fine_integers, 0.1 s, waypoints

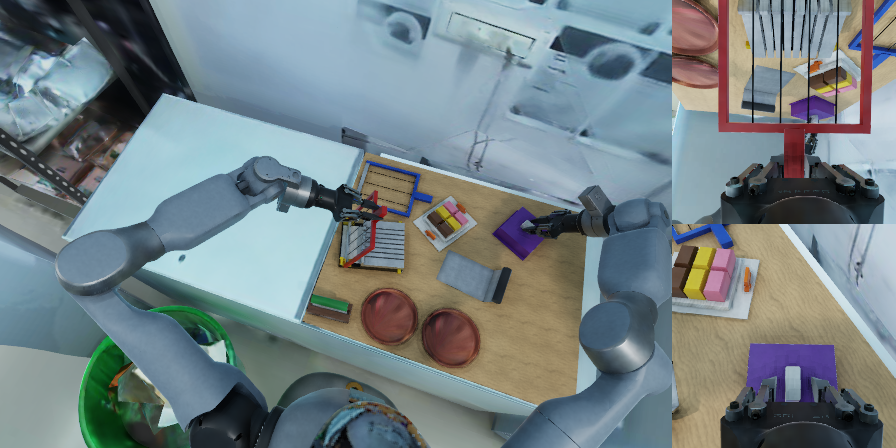R 707 -332 85, 23 40 -88, 87 -50 0, 38. L 516 86 253, 21 -90 -38, 97 23 -1, 22. Camera 104 57 1068, 39 14 -91, 33 -95 0
70708,-33247,8495,-24529,-14253,-6072,3800,51600,8626,25310,12784,16276,-8607,2198

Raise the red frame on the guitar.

70058,-34500,10497,-24603,-14171,-6014,3880,50964,13393,26814,12735,16178,-8628,0
